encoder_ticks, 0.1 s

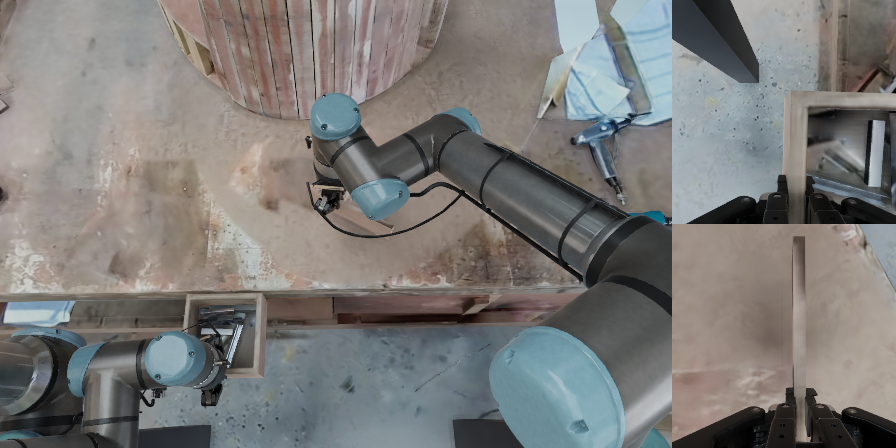R joints 120 -63 93 -120 -90 -29, 481 -21 91, 0 0 -100, -86 51 0, 10. L joints 5 -94 158 -154 -89 5, 155 220 -20, 1 0 -100, 100 -1 1, 14. Camera 72 -12 1003, 37 -1 -93, -2 -100 0
3413,1330,3109,682,1020,1713,10,2101,979,3846,293,1030,2107,14

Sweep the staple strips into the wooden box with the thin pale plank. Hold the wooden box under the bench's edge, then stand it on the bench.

3411,1330,3110,682,1020,1712,0,2101,979,3846,293,1030,2107,0
